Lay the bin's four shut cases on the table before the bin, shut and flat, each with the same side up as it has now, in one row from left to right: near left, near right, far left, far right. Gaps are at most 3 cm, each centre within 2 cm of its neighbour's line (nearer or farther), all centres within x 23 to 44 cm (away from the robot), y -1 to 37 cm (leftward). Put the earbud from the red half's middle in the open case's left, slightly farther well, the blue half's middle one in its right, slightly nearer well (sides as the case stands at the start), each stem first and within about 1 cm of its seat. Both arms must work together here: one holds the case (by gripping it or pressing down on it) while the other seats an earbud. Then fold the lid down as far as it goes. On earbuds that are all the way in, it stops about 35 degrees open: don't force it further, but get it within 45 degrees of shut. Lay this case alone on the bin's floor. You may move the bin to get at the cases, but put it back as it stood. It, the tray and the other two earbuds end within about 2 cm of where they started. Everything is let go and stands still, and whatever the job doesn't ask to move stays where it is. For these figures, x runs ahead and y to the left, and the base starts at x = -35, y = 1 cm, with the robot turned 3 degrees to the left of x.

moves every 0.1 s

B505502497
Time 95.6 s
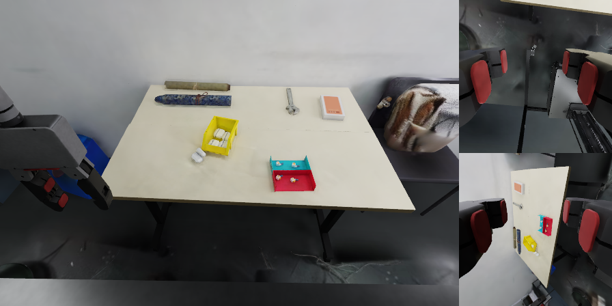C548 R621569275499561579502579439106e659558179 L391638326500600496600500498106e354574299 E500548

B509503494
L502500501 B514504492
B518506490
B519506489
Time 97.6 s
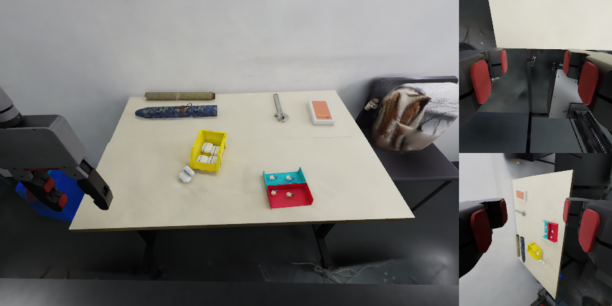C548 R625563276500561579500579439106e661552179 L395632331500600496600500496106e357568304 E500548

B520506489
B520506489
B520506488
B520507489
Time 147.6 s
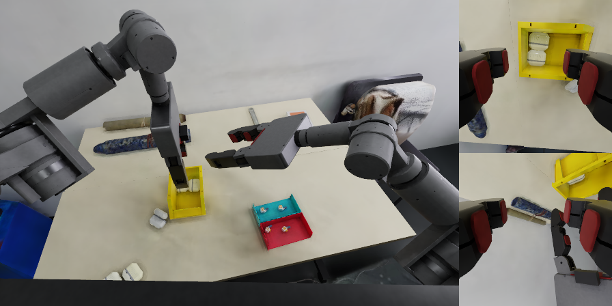C547 R495634380432558545445500417106e615607292 L460646369498600510511510401106e414560316 E500548

L502500503e505509499
hold
hold
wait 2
L499507507501499500500
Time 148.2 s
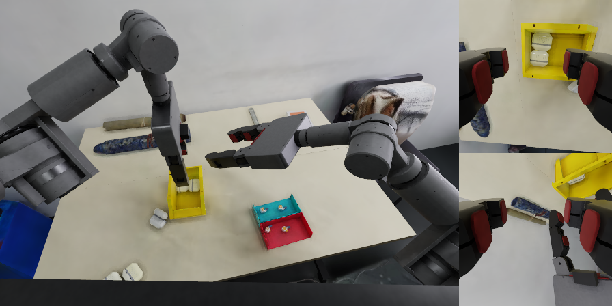C547 R495634380432558545445500417106e615607292 L460646370498599511511511401106e415562316 E500548

L500514514502499500500
L500522517503499500500
L500528518
L500529511
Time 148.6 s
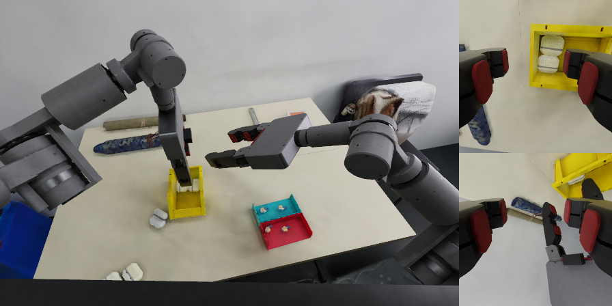C547 R495634380432558545445500417106e615607292 L461656376498599513512513402106e416566315 E500548

L500527504e502522496
L500522500e502521496
L500517500
L500508500
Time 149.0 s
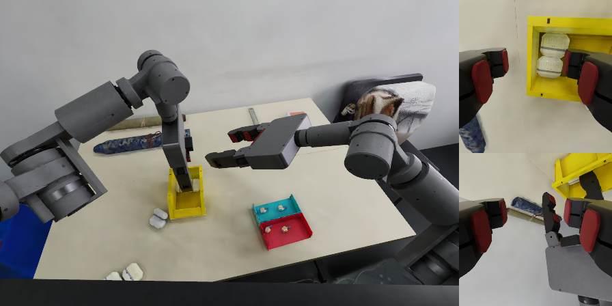C547 R495634380432558545445500417106e615607292 L460664376498599513512513402106e417572314 E500548

hold
hold
hold
L500500500501500500460
L500500500501500500460
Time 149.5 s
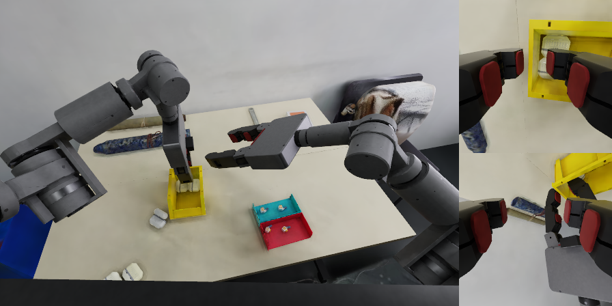C547 R495634380432558545445500417106e615607292 L461664377499599514512514402059e416573314 E500548

L500501500500500500460
L500500500500500500460
L500500500500500500494
L500500500500500500474
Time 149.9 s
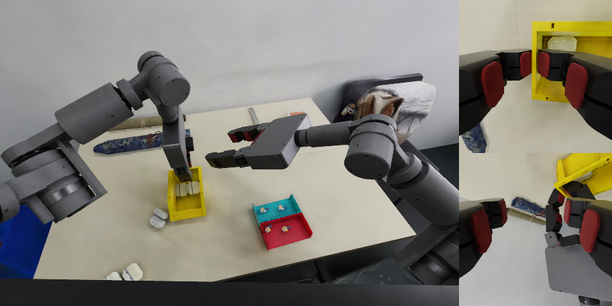C547 R495634380432558545445500417106e615607292 L461664377498599514512514402005e416573314 E500548

hold
hold
hold
hold
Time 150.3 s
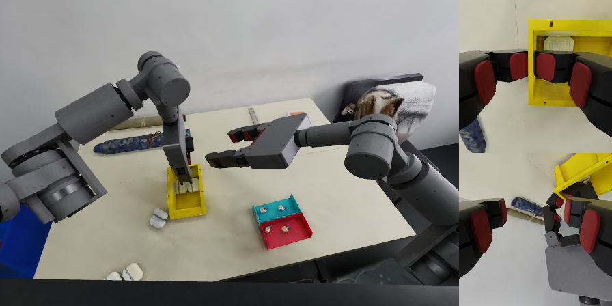C547 R495634380432558545445500417106e615607292 L461665377498599514512514402002e416573314 E500548

L500501500
hold
L500502500
L500503500
L500504500
L500504500
L500503500
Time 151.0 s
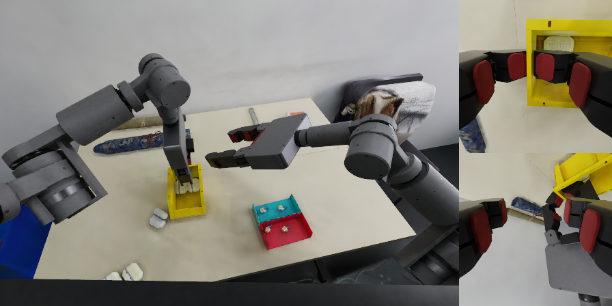C547 R495634380432558545445500417106e615607292 L461666377498599514512514402001e416574314 E500548

L500497498504500501499
L500492496508500501499
L500488493513500502499
L500484490516500502499
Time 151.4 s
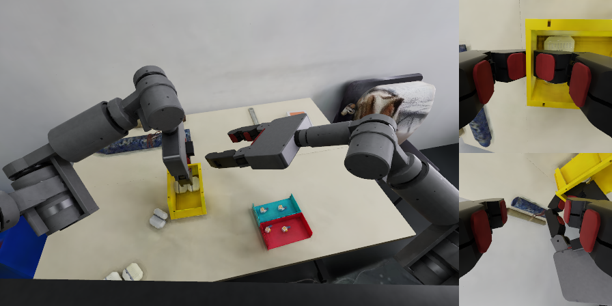C547 R495634380432558545445500417106e615607292 L462661375497596528511529405001e412582312 E500548

L500483488517500502499e497538485
L499484488516499502499e505537483
L499488490512500502499
L500491492509500501499
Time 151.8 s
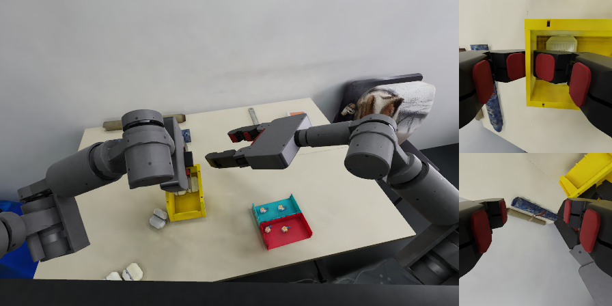C547 R495634380432558545445500417106e615607292 L462655371494588547510548413001e411594307 E500548

L500496496505499501499e506513492
Le506508494
hold
hold
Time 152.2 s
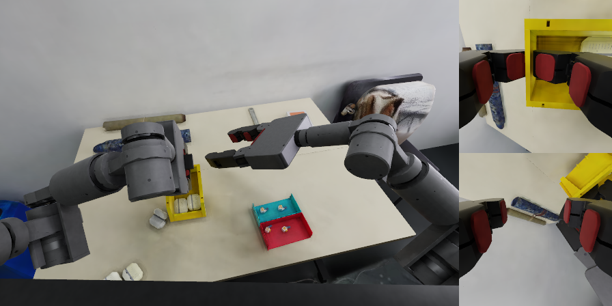C547 R495634380432558545445500417106e615607292 L462654370494586550510550414001e413596306 E500548

L501503504498502500499
L503506508495504500499
L507509513492507500499
L509511517490510500499e503488505
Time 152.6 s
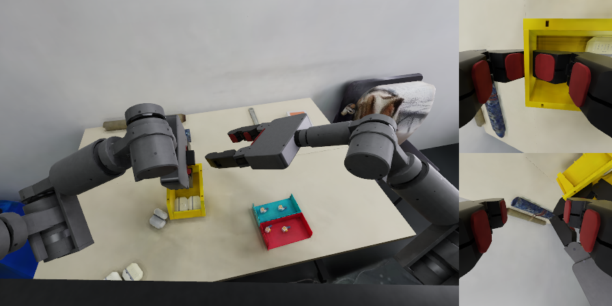C547 R495634380432558545445500417106e615607292 L463658374497591542503542409001e412593308 E500548

L510512519489510499499e506484507
L510513519489510499499
L510511519489509500499
L510511517489509500499
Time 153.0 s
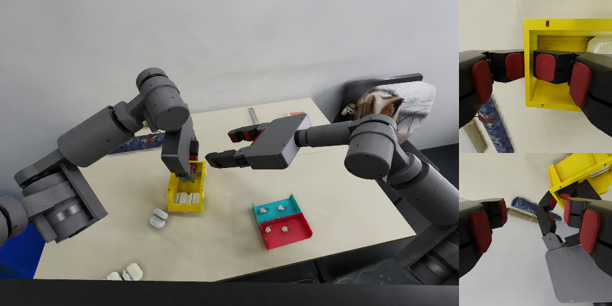C547 R495634380432558545445500417106e615607292 L466664381501596526490526404001e416582311 E500548

L507509512491505500499
L504509508491502500499
L503507505493501500499e522460503
L503504503496501500499
